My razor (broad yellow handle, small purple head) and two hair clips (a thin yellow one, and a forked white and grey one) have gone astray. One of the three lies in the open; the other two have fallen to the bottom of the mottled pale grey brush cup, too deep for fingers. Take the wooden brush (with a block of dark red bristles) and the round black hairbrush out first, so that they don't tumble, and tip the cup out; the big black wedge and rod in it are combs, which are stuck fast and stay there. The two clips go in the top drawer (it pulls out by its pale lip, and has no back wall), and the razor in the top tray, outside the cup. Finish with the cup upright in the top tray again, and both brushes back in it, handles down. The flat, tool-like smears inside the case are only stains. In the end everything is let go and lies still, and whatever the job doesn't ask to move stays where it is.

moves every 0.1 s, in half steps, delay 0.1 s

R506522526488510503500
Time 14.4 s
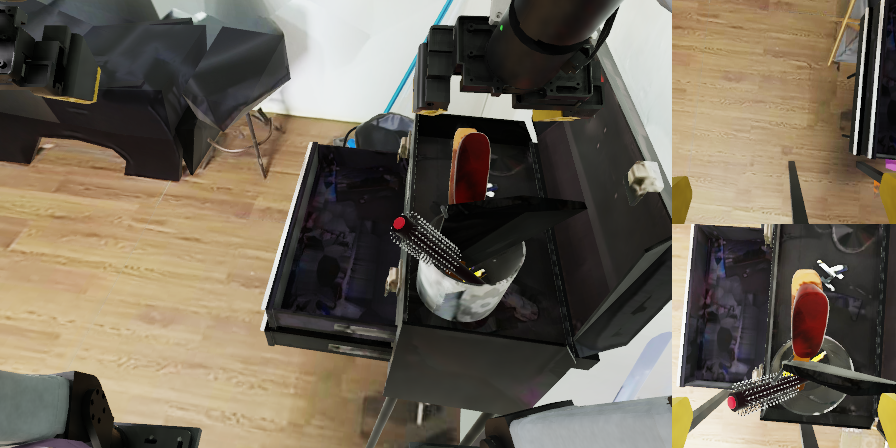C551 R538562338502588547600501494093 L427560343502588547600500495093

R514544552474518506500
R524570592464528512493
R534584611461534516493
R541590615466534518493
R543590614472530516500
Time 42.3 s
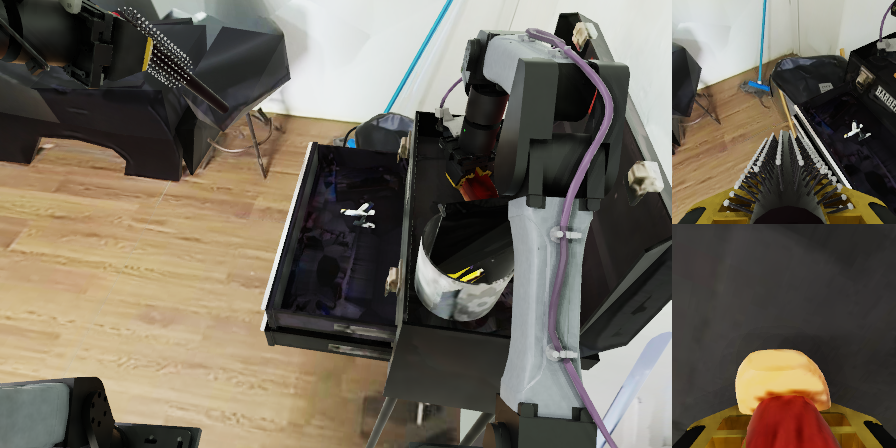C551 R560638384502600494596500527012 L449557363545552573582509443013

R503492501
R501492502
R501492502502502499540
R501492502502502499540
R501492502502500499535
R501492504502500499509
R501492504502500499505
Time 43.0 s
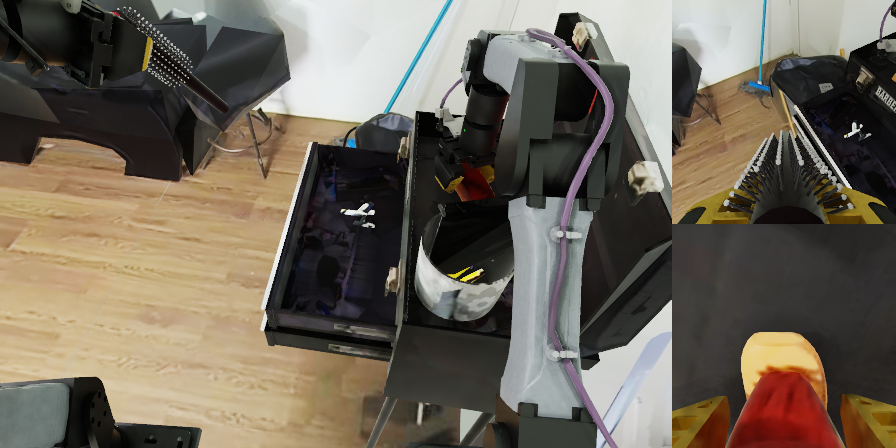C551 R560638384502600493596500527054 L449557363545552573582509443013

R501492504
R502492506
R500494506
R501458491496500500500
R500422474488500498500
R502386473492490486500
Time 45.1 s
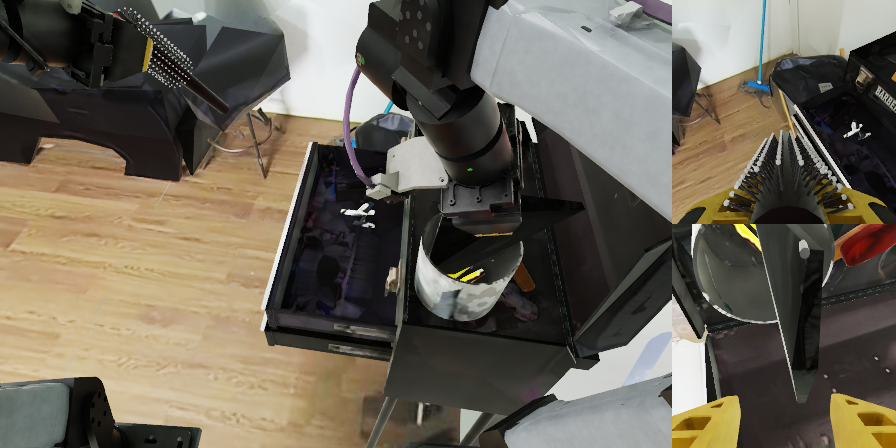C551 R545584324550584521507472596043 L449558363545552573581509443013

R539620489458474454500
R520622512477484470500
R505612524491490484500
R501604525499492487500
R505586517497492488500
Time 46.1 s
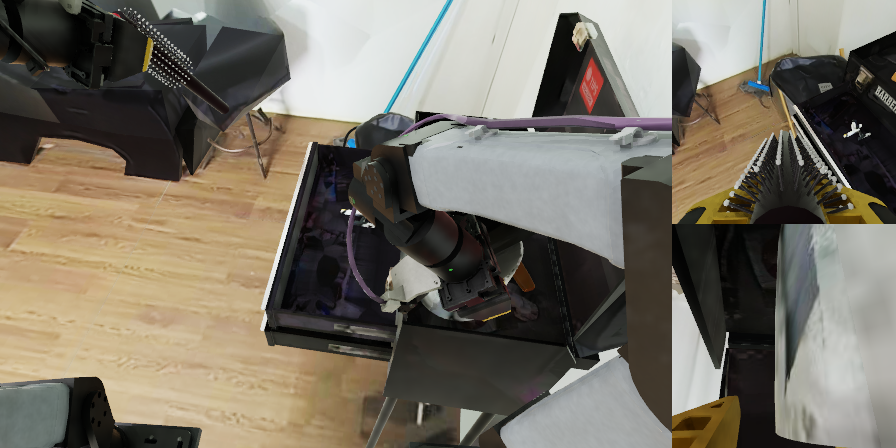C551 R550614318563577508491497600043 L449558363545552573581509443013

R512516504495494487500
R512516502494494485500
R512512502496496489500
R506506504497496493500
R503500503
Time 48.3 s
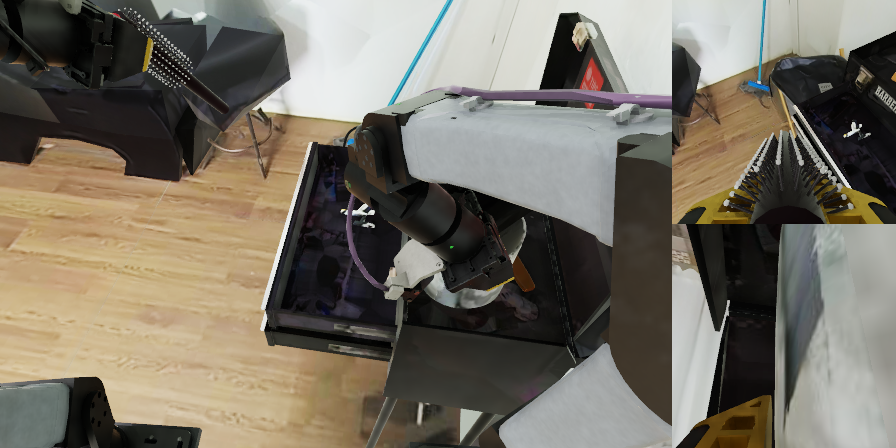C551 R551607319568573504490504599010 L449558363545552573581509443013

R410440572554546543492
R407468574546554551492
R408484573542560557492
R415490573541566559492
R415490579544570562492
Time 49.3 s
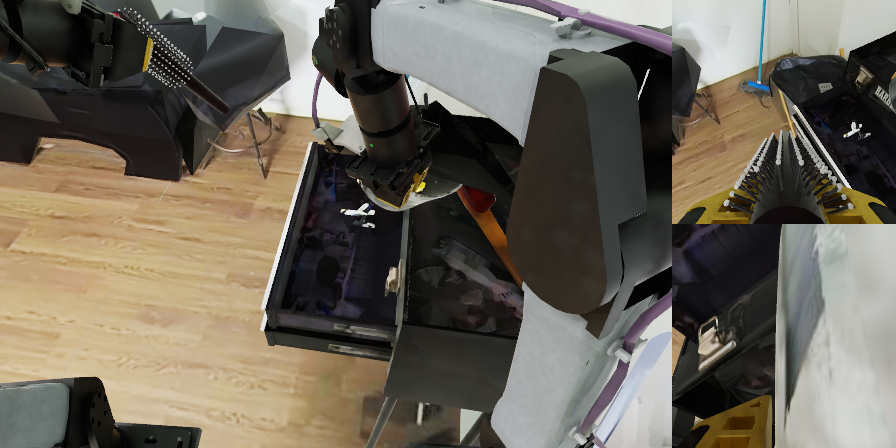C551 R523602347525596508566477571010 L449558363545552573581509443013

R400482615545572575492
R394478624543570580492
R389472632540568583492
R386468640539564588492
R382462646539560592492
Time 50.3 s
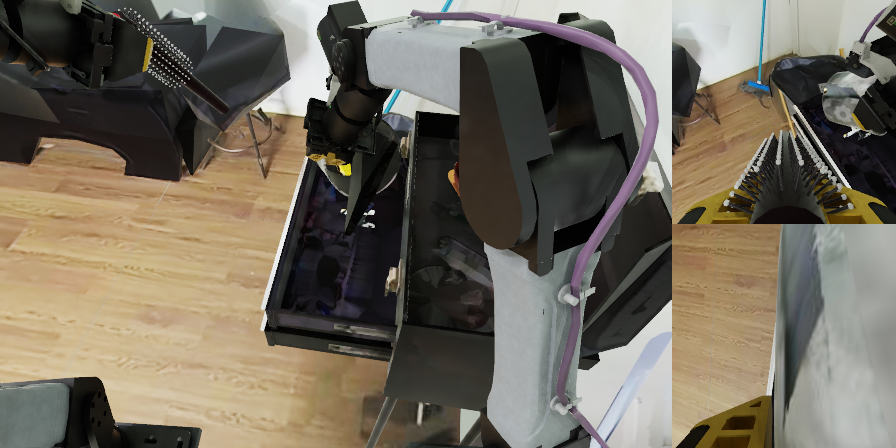C551 R495615378464588530593538499009 L449558363545552573581509443013

R449450578567506549492
R463434558578498540492
R466404550588496536492
R465376548601494537492
R466364544605494536492
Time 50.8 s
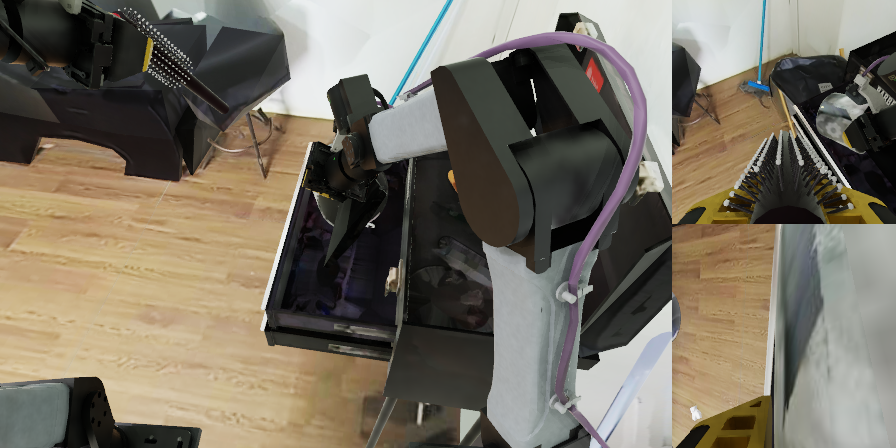C551 R493632377455578544586551498009 L449558363545552573581509443013

R468362539601494533492
R467356537595494529492
R468346534595494527492
R469340530595494527492
R470334527597494526492
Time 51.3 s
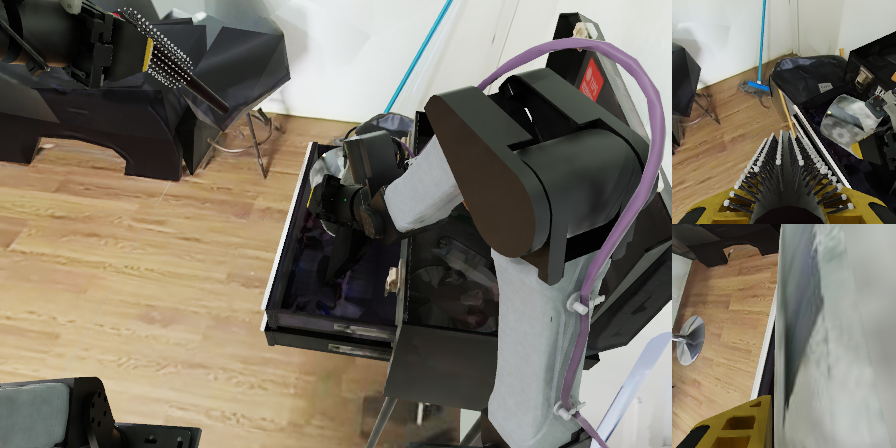C551 R495635372449560561581557512009 L449558363545552573581509443013

R470328527600494525492
R471350524591492522492
R474380517578492518492
R474392521566494515492
R475394523556494512492
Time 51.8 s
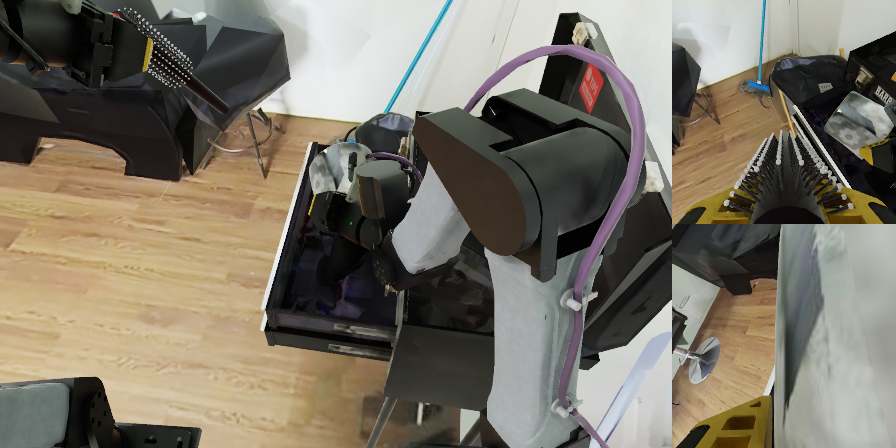C551 R495632368446543572578558524009 L449558363545552573581509443013

R472382533555494513492
R472374537556494512492
R473378534555494513492
R472382533552494512492
R474386532548494513492
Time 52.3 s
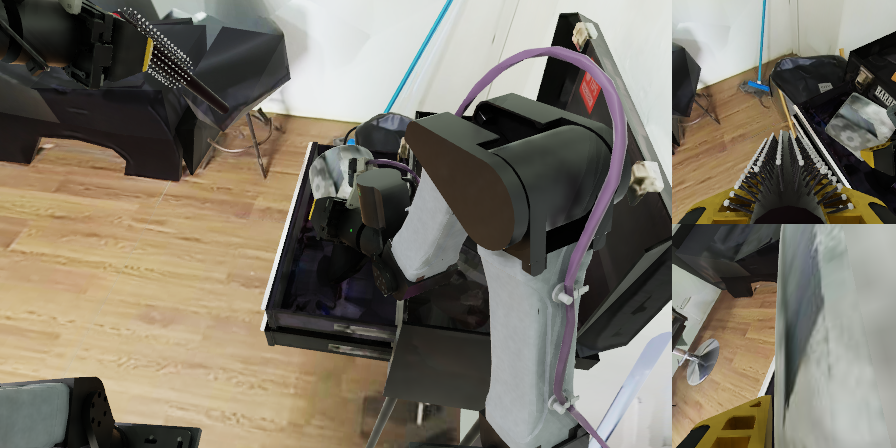C551 R495632368445541573578557526009 L449558363545552573581509443013

R480396530544496513492
R483404528537498513492
R487412527534500515492
R489424522527500513492
R493440516522500511492
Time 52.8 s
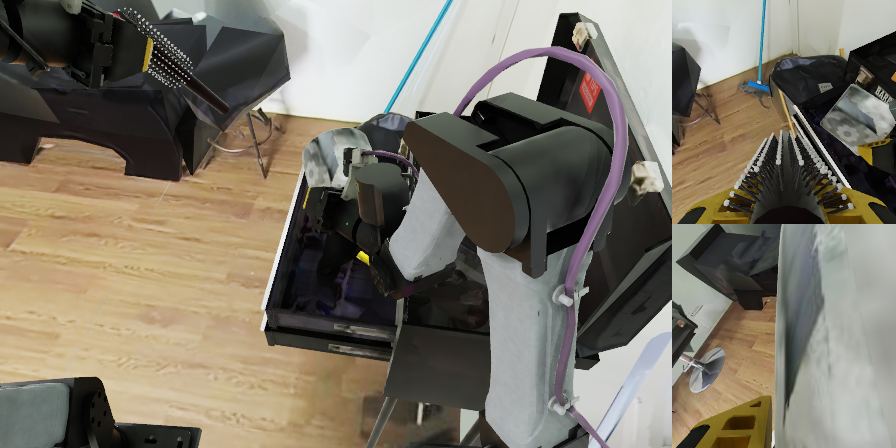C551 R493626370443532576577554535009 L449558363545552573581509443013

R495460509514500507492
R498482505508500503492
hold
R500504500
R501508497
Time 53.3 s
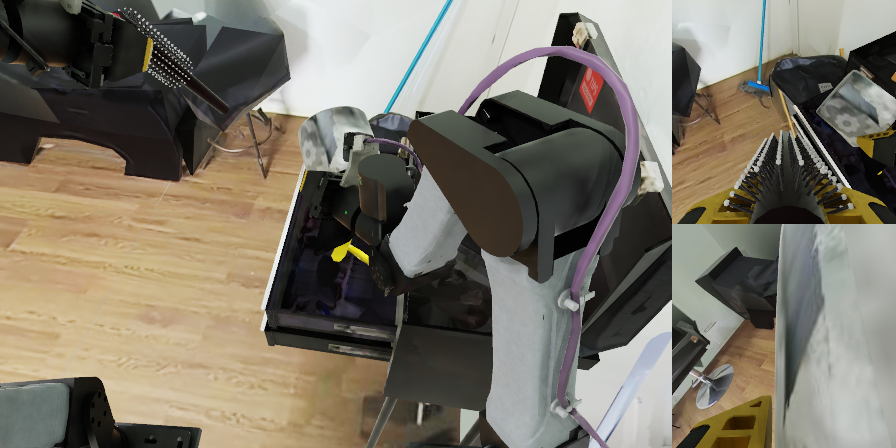C551 R492618372442521579574553541009 L449558363545552573581509443013

R501510497
R501510497
R501510497
R501510497
R501508497
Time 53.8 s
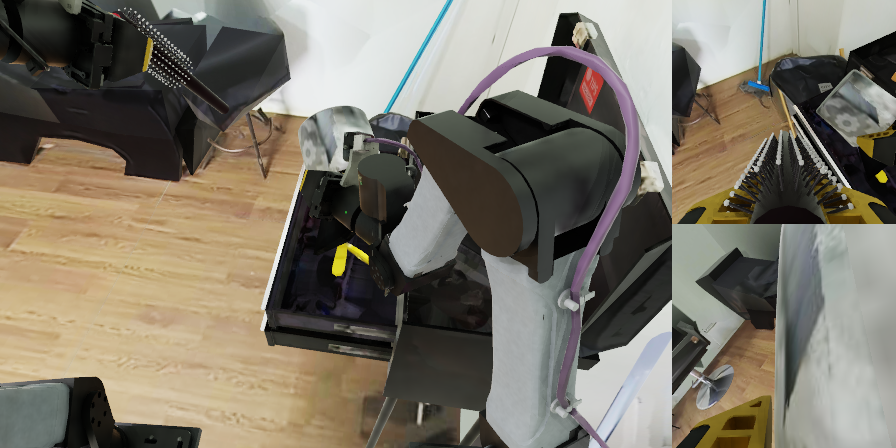C551 R492617372442521579574553541009 L449558363545552573581509443013

R501508497
R501508497
R503532497468500491492
R504556494439500483492
R503542501428500481492
R502520506428500486492
R507510506428500486492
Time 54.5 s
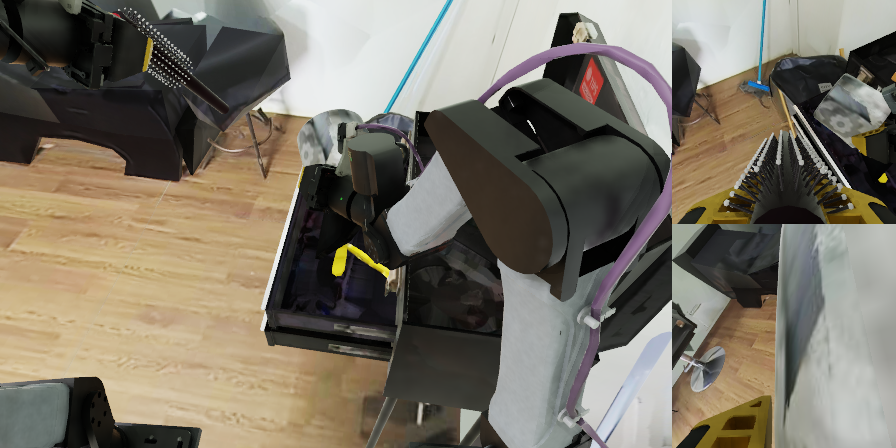C551 R490619375444538574578555531009 L449558363545552573581509443013

R509514501423500485492
R531514486435498466492
R553512470449494447492
R573508441466484425492
R589496421480476411492
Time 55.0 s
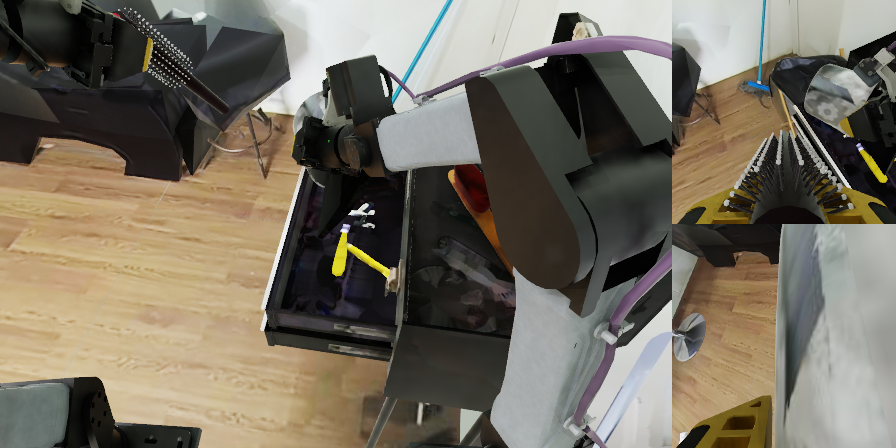C551 R489612380451563560585548520009 L449558363545552573581509443013

R598486411488468404492
R598476411489462403492
R591478410489456403492
R589482404488452404492
R592488401483448403492
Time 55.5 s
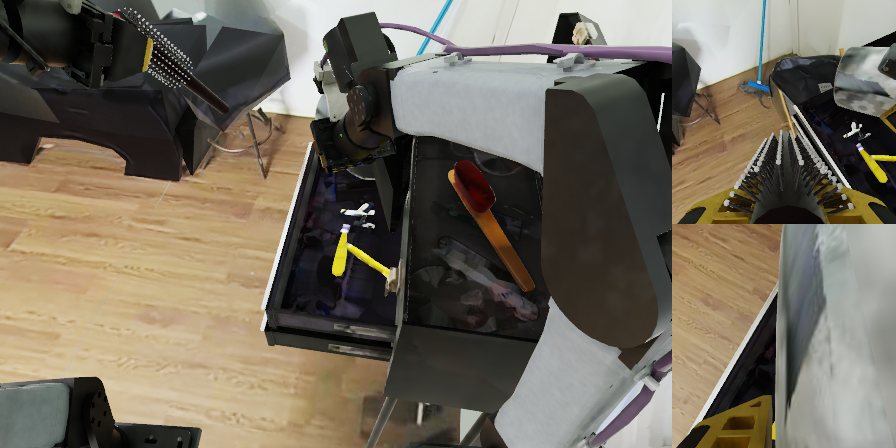C551 R502605369477582553592500539009 L449558363545552573581509443013

R595486402479448405492
R598484405476448406492
R600482404474446407492
R603480401470446409492
R605480400466446408492
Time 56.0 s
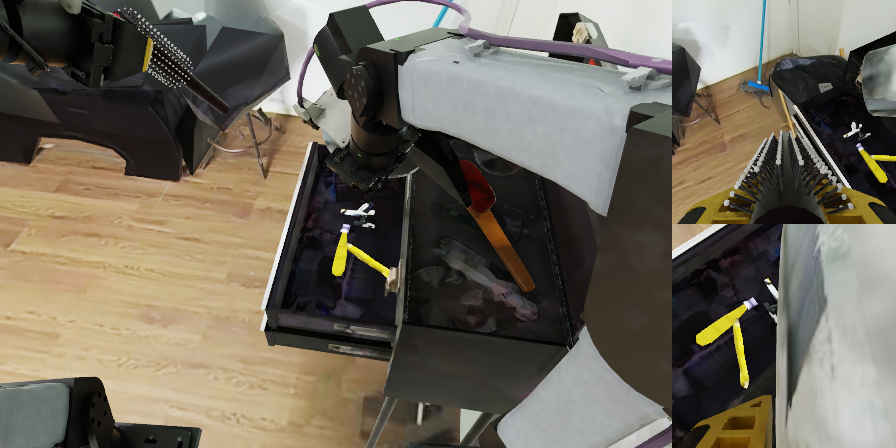C551 R513602357501588547566464566009 L449558363545552573581509443013

R606480400462448410492
R606480398457448409492
R604482398454448411492
R604482398452448412492
R607486395445450410492
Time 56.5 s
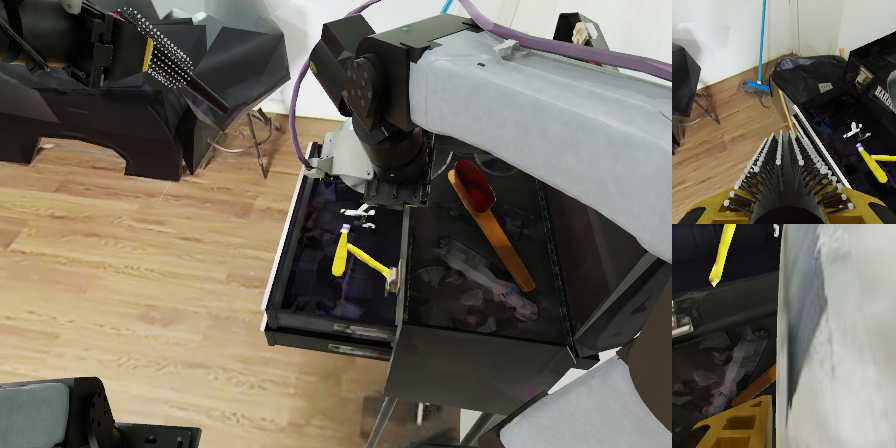C551 R524596345525587542517453587009 L449558363545552573581509443013

R612492391440454410492
R625506381434472414492
R639514374432490422492
R637530383443516439492
R629542397456534453492
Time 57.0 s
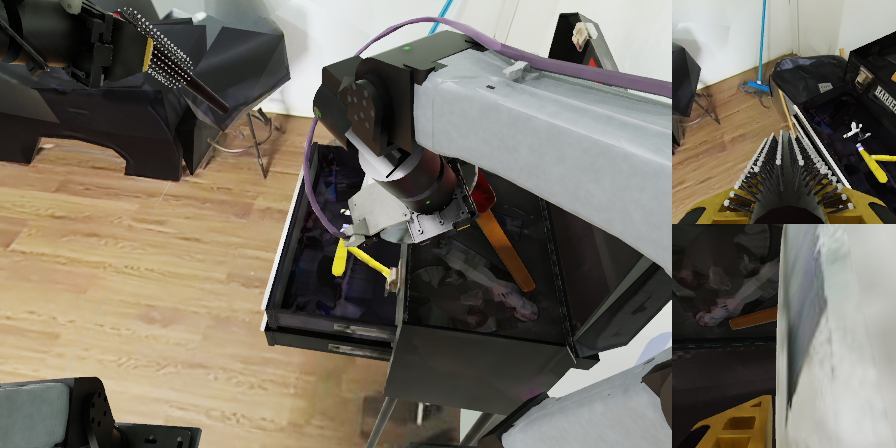C551 R538596331549581531477478595009 L449558363545552573581509443013

R603554423469532465492
R575562440478524472492
R551568454481514475492
R543572461482512477492
R543578451473512476492
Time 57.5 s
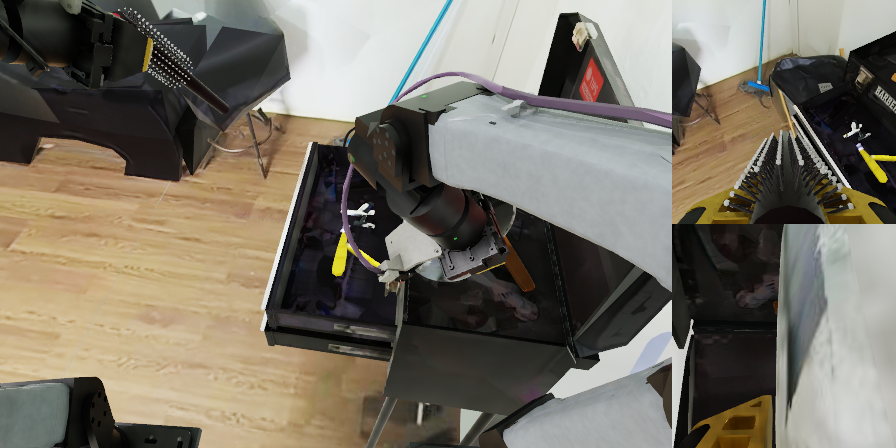C551 R549605326560577521485485598009 L449558363545552573581509443013

R538584440464510480492
R529578432457508485492
R524556437459508488492
R526518451471508488492
R527510455475508486492
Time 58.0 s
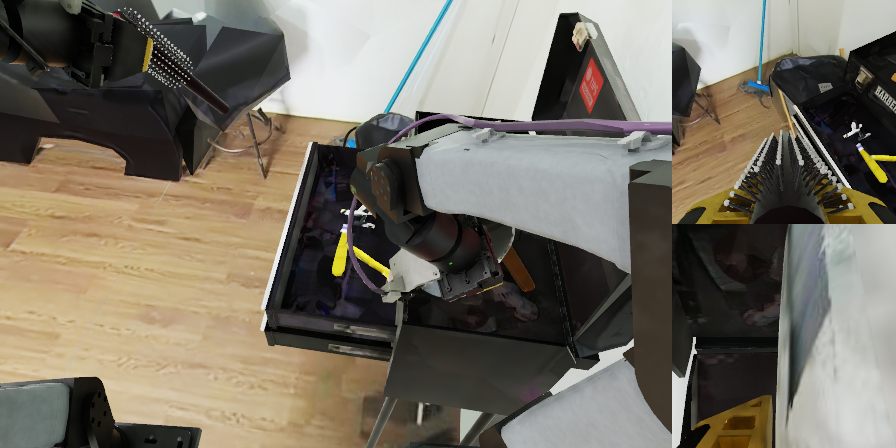C551 R551615324563576517486489598009 L449558363545552573581509443013

R525508455475508486492
R525510455475508486492
R525508455477506485492
R524502458480506487492
R523496461482506488492
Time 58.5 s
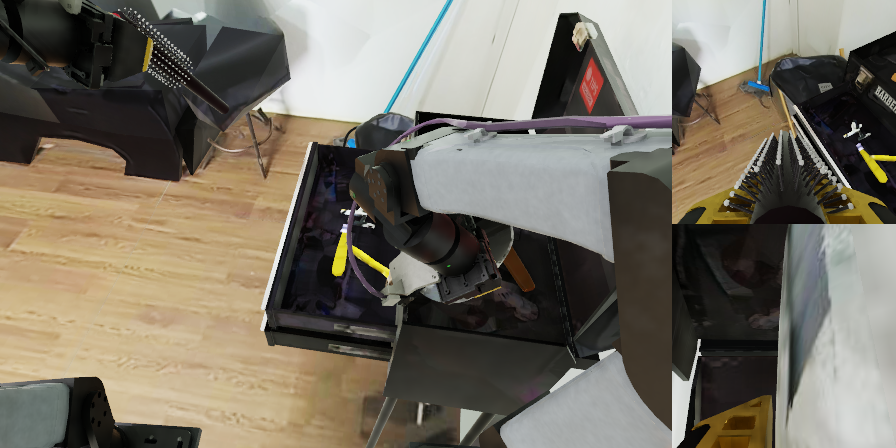C551 R551616323564576514487492599009 L449558363545552573581509443013

R522494463483504490492
R521494466483502490492
R519494471484500491492
R515496477486500493492
R510496483489500494492
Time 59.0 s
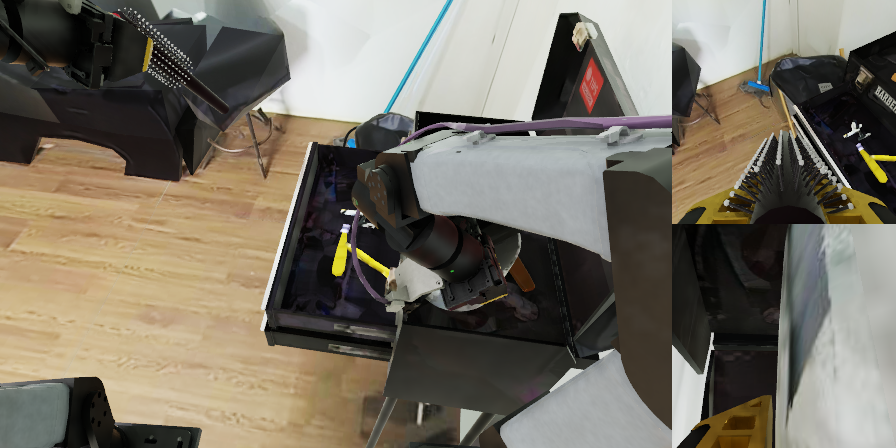C551 R553616320566574510489496599009 L449558363545552573581509443013

R506498489492498497492
R502498495
hold
hold
R501500497497498499536
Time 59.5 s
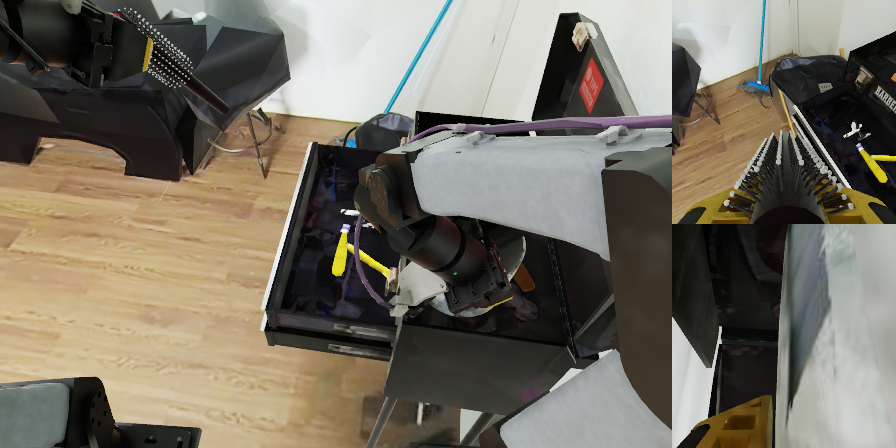C551 R553616319567574508490498599009 L449558363545552573581509443013

R501500497497498499536
R500500500498498501526
R497500508
R496502510
R495502509
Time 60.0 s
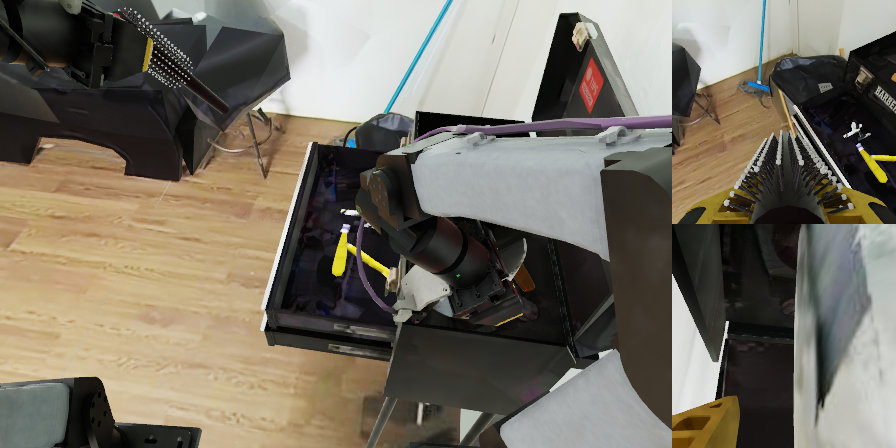C551 R554616317568573506489502599044 L449558363545552573581509443013

R495500509505500502500
R499468498500500500500
R504434490494500496500
R493414488496498500500
R483406490501498504500
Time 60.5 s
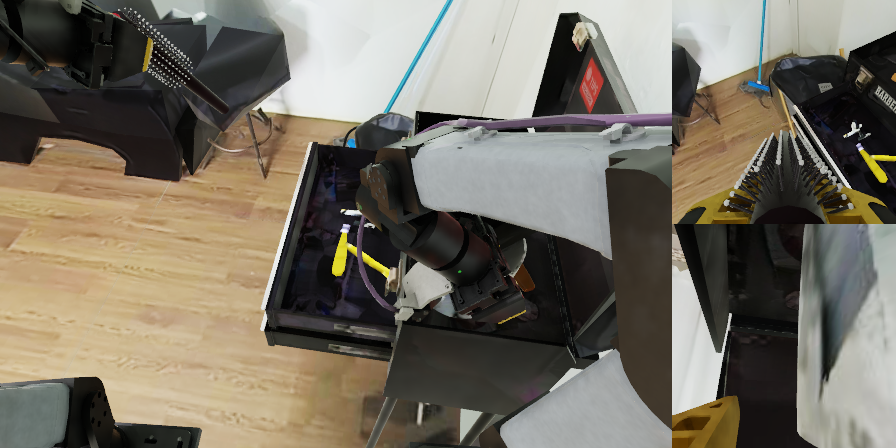C551 R554612317569572505489505599044 L449558363545552573581509443013

R446426478510496515500
R410448469516496524500
R382480478527518536500
R375498494537544545500
R384514518543568548500
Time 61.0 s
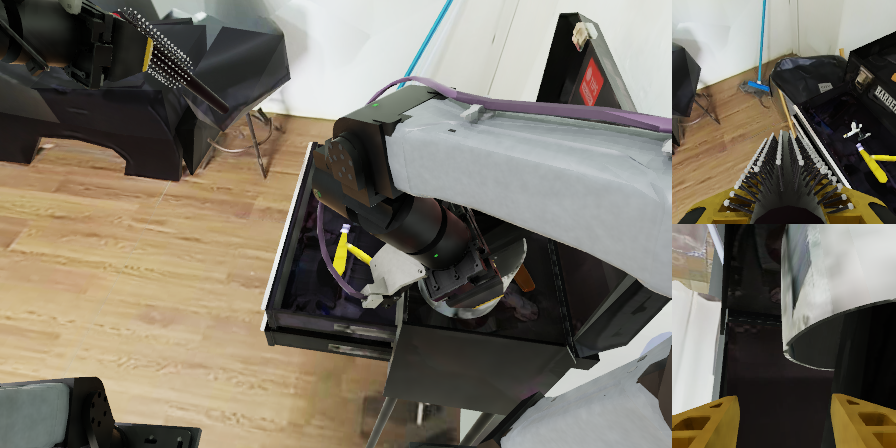C551 R541602317561578515485493599044 L449558363545552573581509443013

R390530531541580548500
R397540543541586548500
R396544557545586549500
R399548566546588551500
R404550573544590551500
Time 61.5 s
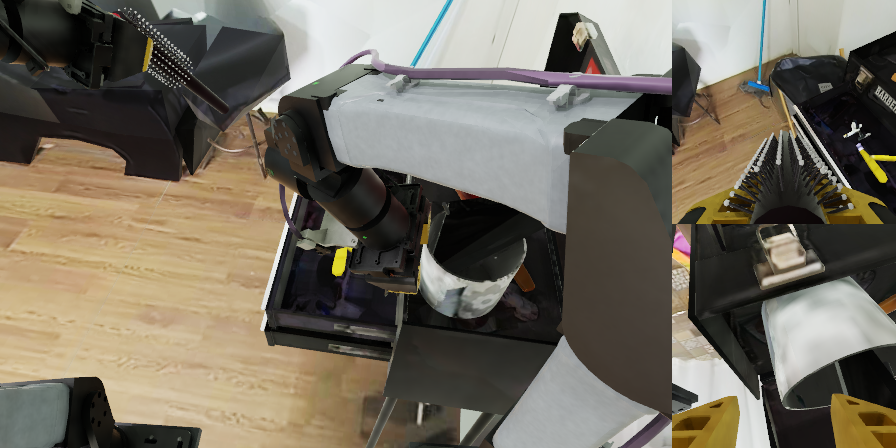C551 R525607323549587510530472591044 L449558363545552573581509443013

R411554579542594552500
R416556585540596553500
R418560586536596552500
R419562588532596554500
R419564588529596557500
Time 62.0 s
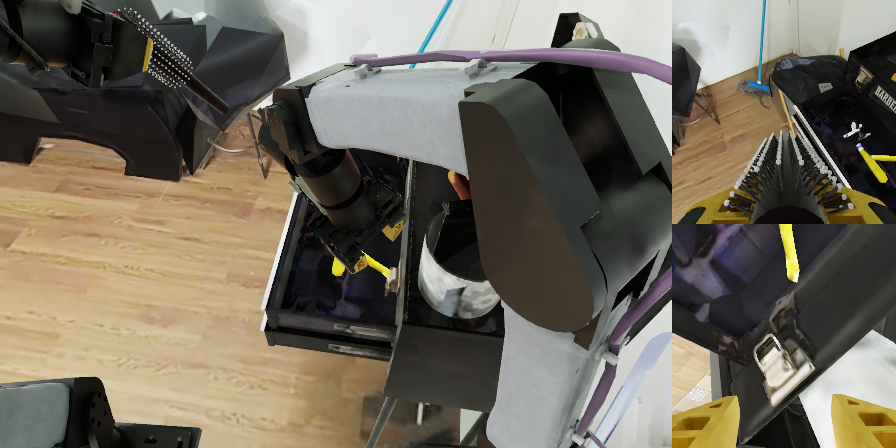C551 R514618336534594506577468556044 L449558363545552573581509443013

R420566590527596558500
R420568590523594558500
R418570593521594558500
R429580586519578553500
R439588580518562545500
